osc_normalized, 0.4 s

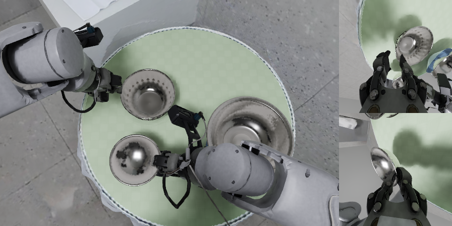R 339 66 84, 7 67 -74, 9 -75 -66, 4. L 488 201 124, 26 -18 -95, 25 -94 25, 23. Camera 242 11 715, 34 7 -94, 20 -98 0

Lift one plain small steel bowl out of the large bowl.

[-0.037, 0.073, -0.153, -0.003, -0.004, 0.002, 1.00, 0.000, 0.000, 0.000, 0.000, 0.000, 0.000, 0.64]
